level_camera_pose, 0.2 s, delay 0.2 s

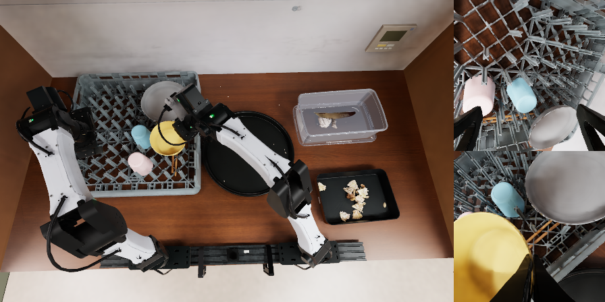R -155 721 370, -57 77 29, 61 16 78, 4. L -411 688 320, -10 93 35, -28 -36 89, 92. Camera 919, 0 93 36, 100 0 0
R461680342443577529561516578004 L397672330490593535472464589092

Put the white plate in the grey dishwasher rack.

R461684342445579527561517578000 L397671330490593536472463589092
